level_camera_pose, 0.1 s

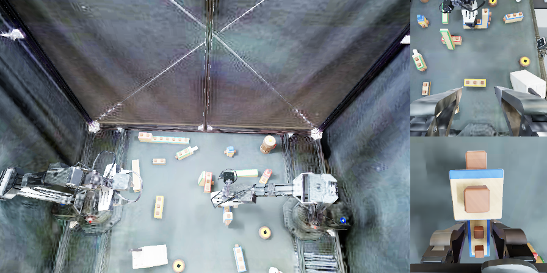R 120 1206 255, 0 100 -1, -100 0 2, 31. L -244 916 230, 56 83 -1, -2 0 -100, 46. Camera 1246, 2 90 44, 100 -2 0
R530802314500600499400500502031 L439729307556583499498500400046

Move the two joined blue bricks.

R530803314500600499400500503000 L439729307556583499498500400047
